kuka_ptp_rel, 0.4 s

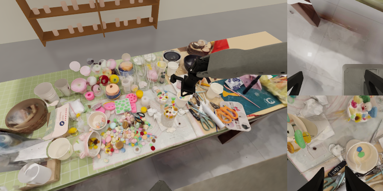R joints -41 -91 75 106 -56 -45 20, 405 -504 218, 14 10 -99, 58 -81 0, 29. L joints -27 50 -21 -108 65 30 -32, 327 330 21, 43 0 -90, 0 -100 0, 89. Torso joints -66. Base. Head -40 54. Camera 182 5 861, 44 -40 -80, -65 -76 2

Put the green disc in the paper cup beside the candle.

R: PTP_REL {A1 -1.25, A2 -2.71, A3 -0.37, A4 8.59, A5 -11.00, A6 -1.65, A7 -10.93}
R: GRIP(29.4)
L: GRIP(88.9)
